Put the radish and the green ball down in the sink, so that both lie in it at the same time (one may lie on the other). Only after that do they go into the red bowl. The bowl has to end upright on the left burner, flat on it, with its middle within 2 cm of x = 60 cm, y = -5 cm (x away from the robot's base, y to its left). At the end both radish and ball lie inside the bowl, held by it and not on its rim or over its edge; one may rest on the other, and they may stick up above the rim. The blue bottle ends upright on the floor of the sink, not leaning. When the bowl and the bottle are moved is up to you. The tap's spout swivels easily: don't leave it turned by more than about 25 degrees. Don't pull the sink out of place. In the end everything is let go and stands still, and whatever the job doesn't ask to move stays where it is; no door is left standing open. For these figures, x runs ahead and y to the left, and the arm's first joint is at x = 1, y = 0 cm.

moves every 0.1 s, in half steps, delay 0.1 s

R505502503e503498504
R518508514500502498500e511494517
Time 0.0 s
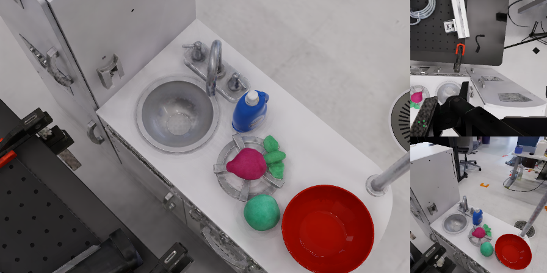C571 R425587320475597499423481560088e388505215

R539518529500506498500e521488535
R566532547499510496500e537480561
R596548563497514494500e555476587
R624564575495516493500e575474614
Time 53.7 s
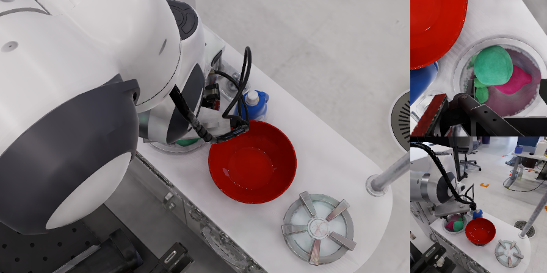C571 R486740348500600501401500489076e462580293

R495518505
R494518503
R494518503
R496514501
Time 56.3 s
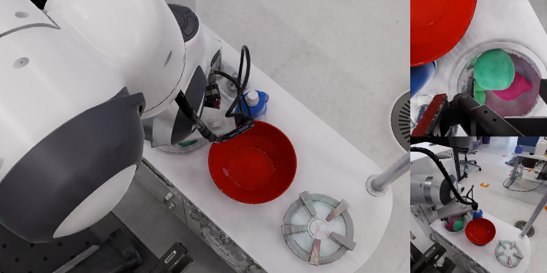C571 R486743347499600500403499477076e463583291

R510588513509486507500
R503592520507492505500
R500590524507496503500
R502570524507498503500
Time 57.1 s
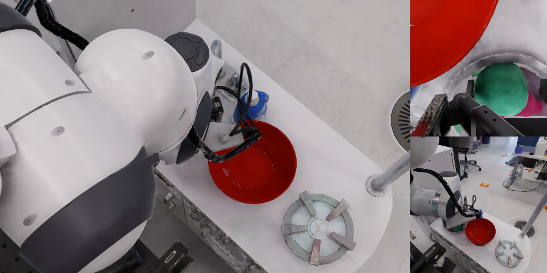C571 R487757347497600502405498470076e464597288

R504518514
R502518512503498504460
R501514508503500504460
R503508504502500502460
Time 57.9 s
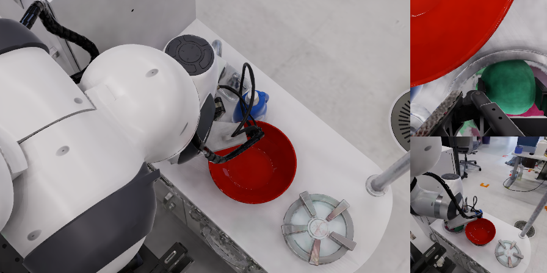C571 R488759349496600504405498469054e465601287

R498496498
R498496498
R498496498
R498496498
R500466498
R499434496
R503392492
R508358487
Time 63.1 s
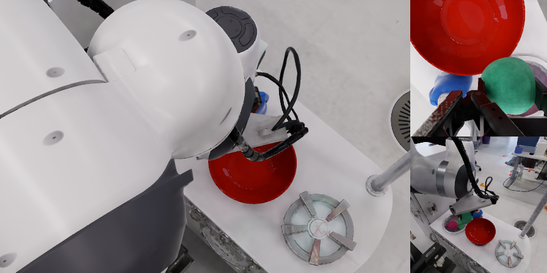C571 R504729340499600504403500475054e472572279

R576506452492508499490
R554534472494504501490
R534554487
R518568499
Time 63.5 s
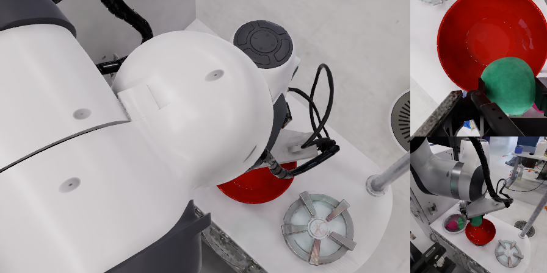C571 R515730334501600502402501480054e475574275

R510562503
R507554505
R505544505
R505536505
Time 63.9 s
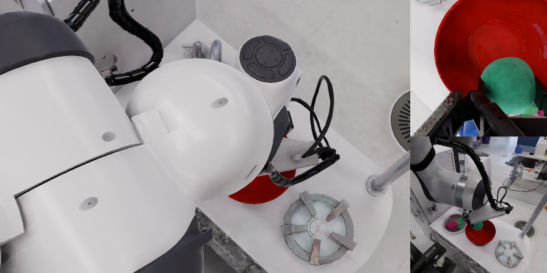C571 R516739334500600502402501480054e475583275

R503528504
R502524502
R502522500
R502522498
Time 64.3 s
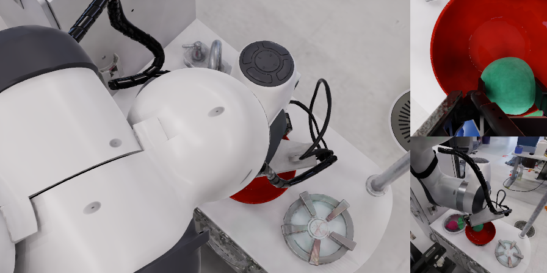C571 R516742335500600502402501480054e475587276

R502522498
R502522498
R502516498
R500512498
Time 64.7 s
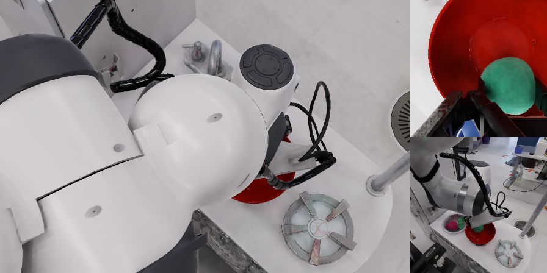C571 R517745335500600502402501480054e474590276

R498508498494498501520
R497506496494498503520
R497504496496498501520
R500502498498500500513
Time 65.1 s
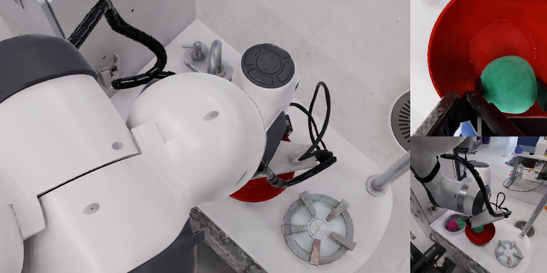C571 R516746335500600501402500480065e474591276

R503500495
R503498495
R503498495
R502496498
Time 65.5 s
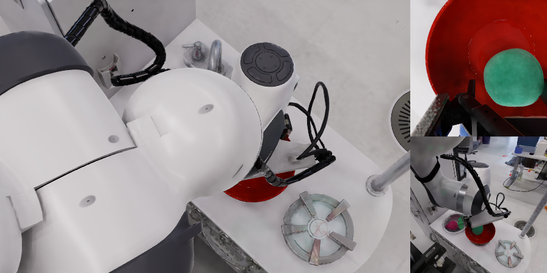C571 R516746335500600500402500479074e473591277

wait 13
R496500499
R496500499
R496500499
R496500499
hold
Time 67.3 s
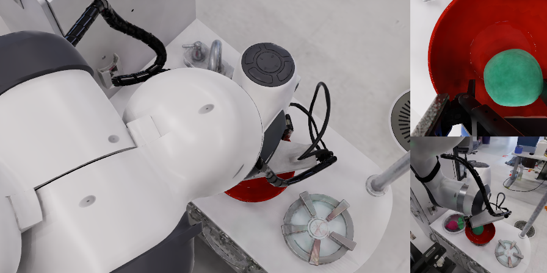C571 R517746335500600500402500480074e473591277

hold
hold
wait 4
R498468500
R498436498
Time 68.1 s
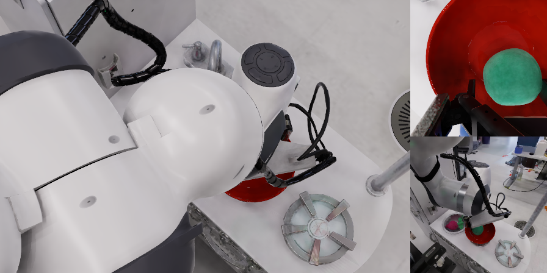C571 R516746335500600500402500480074e474590277

R492422497500508500500
R487418492498516502500
R478432489497530505500
R470448486497542507500
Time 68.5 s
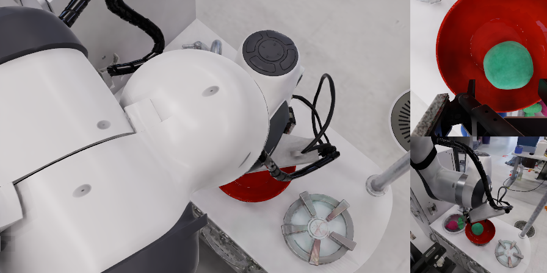C571 R516737335500600501401500484074e474582277

R464464489497548507500
R460474492497552507500
R456482500497552507500
R451486507497554505500
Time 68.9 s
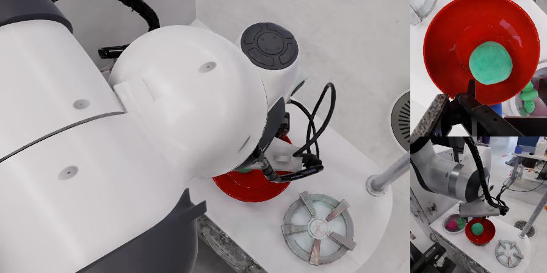C571 R511731334495600501400495508074e474575277

R446492516497554505500
R442496519496554503500
R446500518494554503500
R450502517494552503500
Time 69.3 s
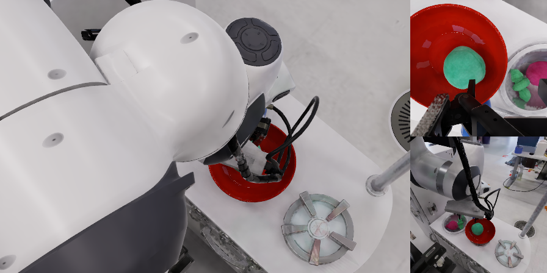C571 R502730337491600502407491535074e472572280

R454502519494552503500
R456502519496552503500
R459504520496554501500
R459506520494554501500
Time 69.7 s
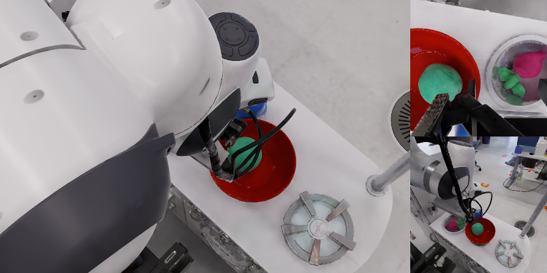C571 R493731340488599504420488558074e469571284

R463510524494554501500
R466510527494552503500
R472514530496552503500
R476518532496554503500
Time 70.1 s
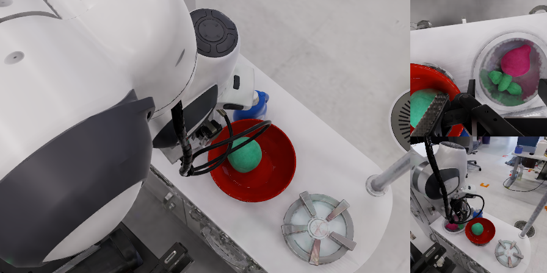C571 R486732344486599506439487578074e465571288

R479524535496554503500
R480532539496554503500
R482542541496554503500
R486550542496552503500
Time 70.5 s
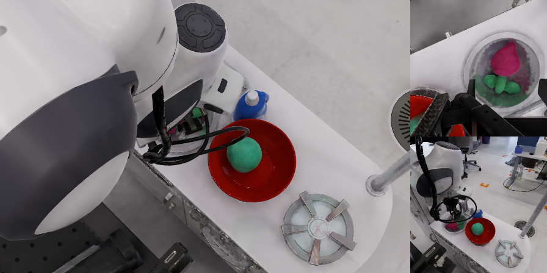C571 R481732348485598508463486592074e463571291

R497546535498538500500
R504550530498522498500
R512552525499512496500
R514552524499506496500
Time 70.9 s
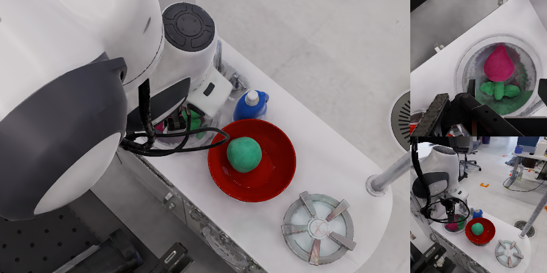C571 R478735352484598510480487597074e461575293

R513550522499504496500
R511548523
R509546521
R509544521
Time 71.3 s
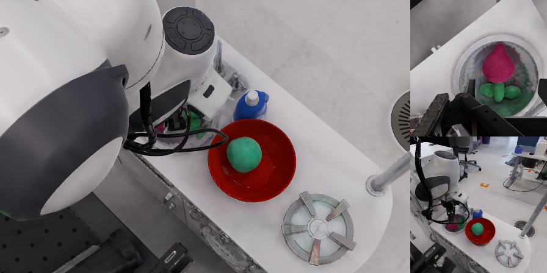C571 R478739353484598511482487597074e460578294

R507544521
R509538519
R510532515
R510528513
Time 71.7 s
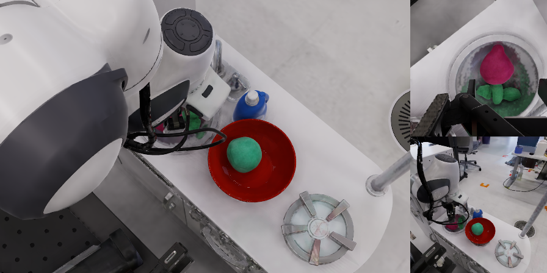C571 R478742354485598511482486597074e460581295

R510524511
R509522509
R509522509
R507520507
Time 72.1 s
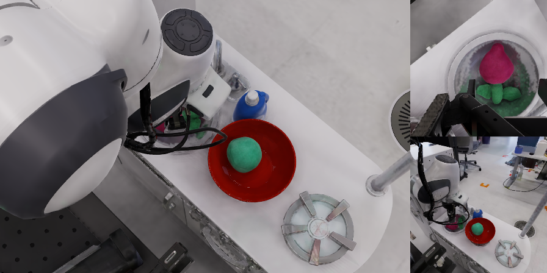C571 R478743355485598511482487597074e459583295

R505516507
R503508506
R503502504
R502496500
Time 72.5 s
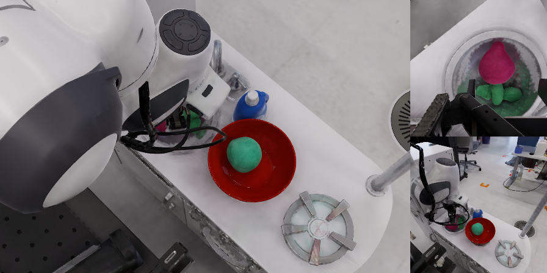C571 R479746356486599510482487598074e458585296

R502494498
R499494496
R497496496
R497496496
R497496496
R497496496
R497496496
R497496496
R497496496
R497496496
R498494498
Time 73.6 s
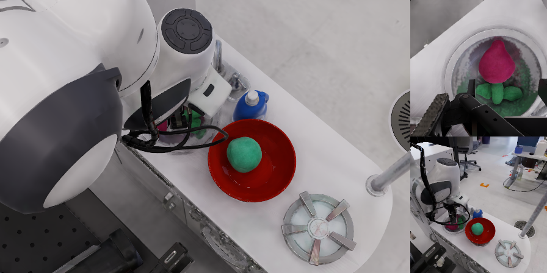C571 R479746356486599510482488598074e458586296

R498494500
R498494502
R498494502
R498496502
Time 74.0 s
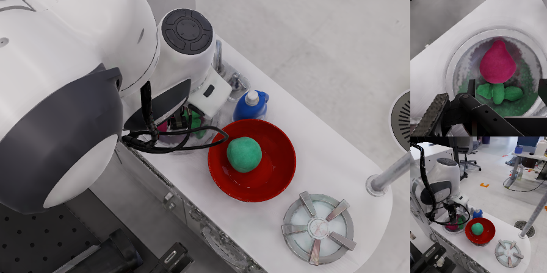C571 R479745356486599510482488598074e458585296

hold
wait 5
R498528502
R495554507500498500500
R493582509
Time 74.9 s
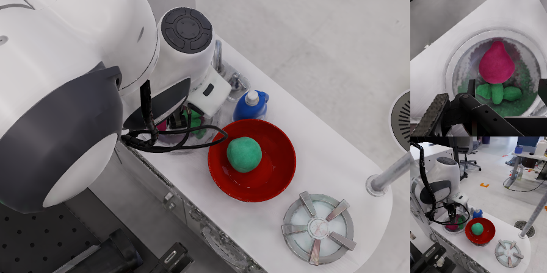C571 R479745356486598510482488598074e458586296

R494606513
R498608516
R503602518503496495500
R505590519503496495500
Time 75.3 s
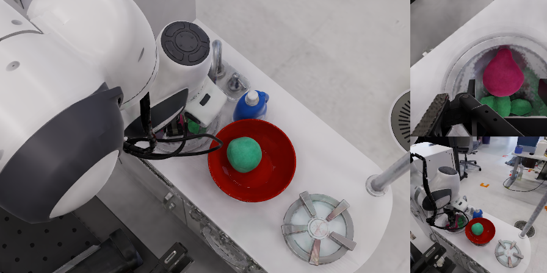C571 R477754355484598509483488598074e457594296

R507580519503496495500
R509560519501496496500
R509544517501494496500
R508530515501494496500
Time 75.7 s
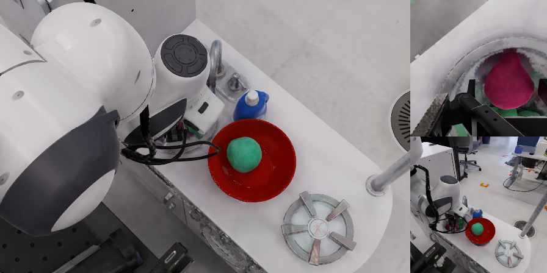C571 R476763356485598510483488598074e455603296

R508522511501494496500
R505520509501494496500
R505520505499494496500
R505520505499496496460
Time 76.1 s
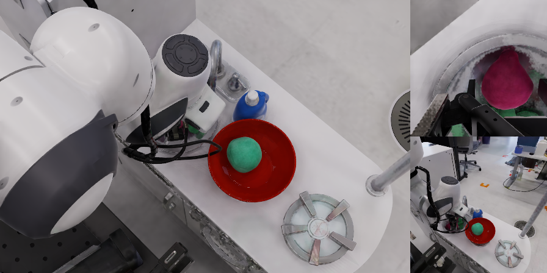C571 R476764357485598510482487598074e454606295

R507516503499496496460
R508508501500498498460
R508502499500500498460
R506498499500500498460
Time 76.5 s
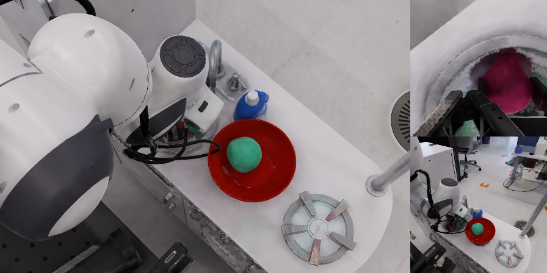C571 R476766358485598510481487597054e453608295

R506500499500500498460
R506500499500500498460
R506500499
R506500499
R506498499
R506498499
R504470497
R503440495
R491404479
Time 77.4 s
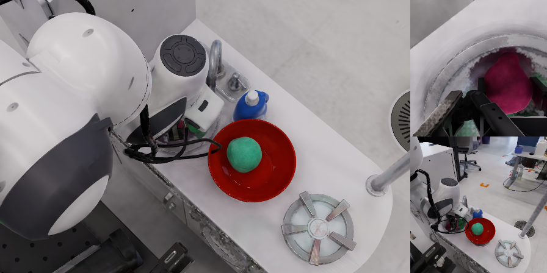C571 R477766358486599510480488597054e453605296

R479370465
R471342452
R464368451
R458362437497502507490
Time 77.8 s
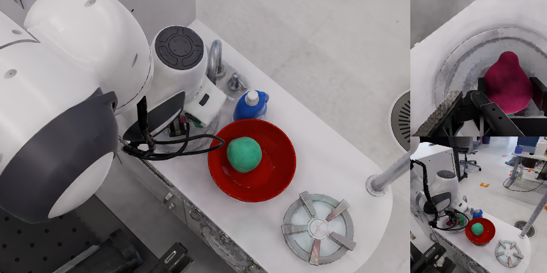C571 R479755357489599511479487597054e456595297

R464358435497502507490
R470346432499502506490
R470372444499502508490
R468404458499502508490
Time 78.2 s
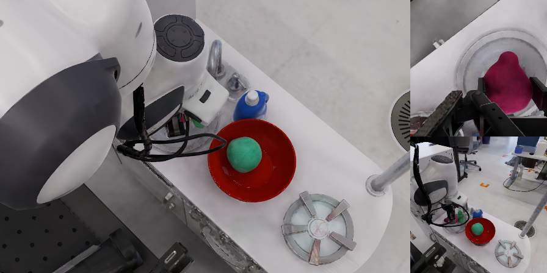C571 R479740351489599510480488597054e459579296

R461436469499500508490
R456460478501498506490
R457472484501498506490
R462474489501498506490
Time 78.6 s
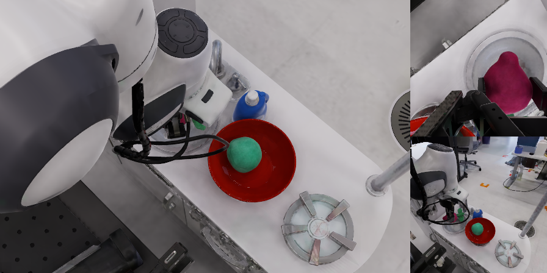C571 R479733348488599510481488598054e460570294

R470476490
R478482487
R486490486
R490500487
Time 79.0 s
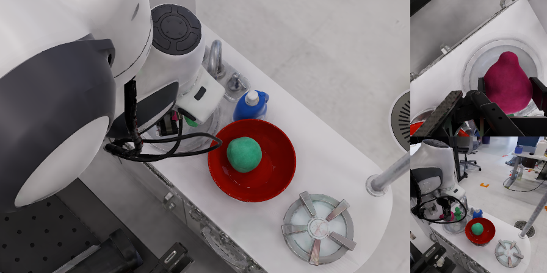C571 R476730347487599510481487597054e460568293

R495506493
R498508500
R501506504
R503506506
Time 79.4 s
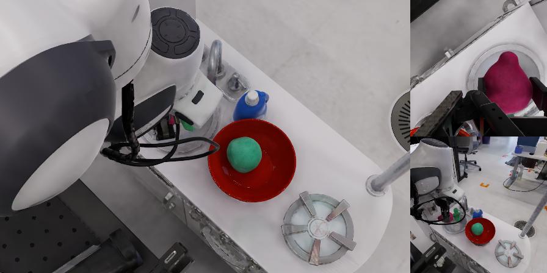C571 R475729345486598510481488597054e460566292

R503506506
R503506506
R503506506
R503506506
R503506506
R503506504
R501506504
